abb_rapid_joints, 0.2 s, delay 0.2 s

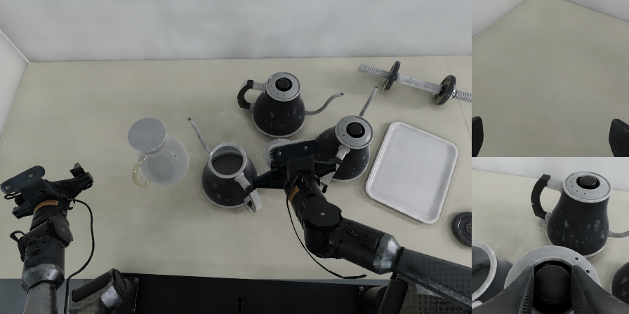R joints 62 76 -47 -67 42 91, 282 -72 245, 80 19 -56, 24 -97 0, 29. L joints 30 55 -19 -5 3 5, 238 441 180, 71 42 -57, 51 -86 0, 98. Camera 4 -2 869, 40 4 -92, 3 -100 -3
T_ROB_R: MoveAbsJ [62.0,75.5,-47.4,-66.6,42.4,90.9], vmax, fine, tool0;
T_ROB_R: g_MoveTo 28.6;
T_ROB_L: MoveAbsJ [29.8,54.8,-18.5,-5.5,3.1,5.4], vmax, fine, tool0;
T_ROB_L: g_MoveTo 98.2;

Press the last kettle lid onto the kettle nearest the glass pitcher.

T_ROB_R: MoveAbsJ [70.7,83.4,-56.3,-63.4,48.5,93.4], vmax, fine, tool0;
T_ROB_R: g_MoveTo 13.7;
T_ROB_L: g_MoveTo 98.8;
